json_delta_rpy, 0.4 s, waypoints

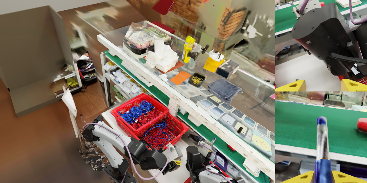R 369 -37 159, 97 -14 -20, -12 -99 10, 14. L 143 56 279, 77 -49 -40, -57 -82 -9, 32. Camera -323 -65 1126, 58 44 -68, 60 -80 0

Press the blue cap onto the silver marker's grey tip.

{"right": {"position": {"x": 3.2, "y": -10.5, "z": 9.8}, "rotation": {"roll": 3.9, "pitch": -4.5, "yaw": -6.4}, "grip": 0.00}, "left": {"position": {"x": -4.2, "y": -10.9, "z": 1.7}, "rotation": {"roll": -4.6, "pitch": 1.5, "yaw": -2.1}}}
